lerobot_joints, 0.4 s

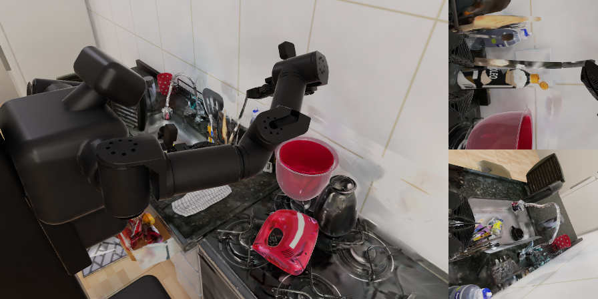R joints -88 -16 57 -56 -39 55 75, 566 51 360, -13 83 -54, 93 -9 -36, 1. L joints 18 23 -31 -137 11 24 31, 430 56 185, 97 -19 -16, -19 -98 0, 31. Camera -117 -669 890, 49 62 -61, 78 -63 -1
{"right_j1.pos": -87.5, "right_j2.pos": -15.9, "right_j3.pos": 57.3, "right_j4.pos": -55.7, "right_j5.pos": -39.4, "right_j6.pos": 54.6, "right_j7.pos": 74.7, "right_grip.pos": 2, "left_j1.pos": 17.8, "left_j2.pos": 23.3, "left_j3.pos": -31.4, "left_j4.pos": -137.3, "left_j5.pos": 10.8, "left_j6.pos": 23.8, "left_j7.pos": 30.5, "left_grip.pos": 33}

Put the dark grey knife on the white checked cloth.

{"right_j1.pos": -86.0, "right_j2.pos": -15.2, "right_j3.pos": 58.1, "right_j4.pos": -52.8, "right_j5.pos": -39.8, "right_j6.pos": 55.1, "right_j7.pos": 76.4, "right_grip.pos": 0, "left_j1.pos": 17.8, "left_j2.pos": 23.3, "left_j3.pos": -31.4, "left_j4.pos": -137.3, "left_j5.pos": 10.8, "left_j6.pos": 23.8, "left_j7.pos": 30.5, "left_grip.pos": 33}
